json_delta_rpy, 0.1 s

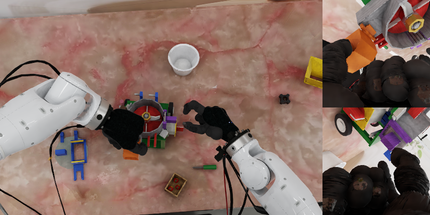R 427 -120 167, 13 98 -14, -99 14 1, 20, tips 14 -129 196, 10 -163 196, 8 -122 129, 21 -120 123, 32 -118 111. L 363 32 179, -26 4 -96, -13 -99 0, 38, tips -12 118 190, -12 171 193, -1 122 126, 9 123 120, 18 125 100. Camera 79 -20 1214, 34 -3 -94, -9 -100 0

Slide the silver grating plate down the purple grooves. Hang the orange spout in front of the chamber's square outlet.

{"right": {"grip": 0.24}, "left": {"grip": 0.31}}
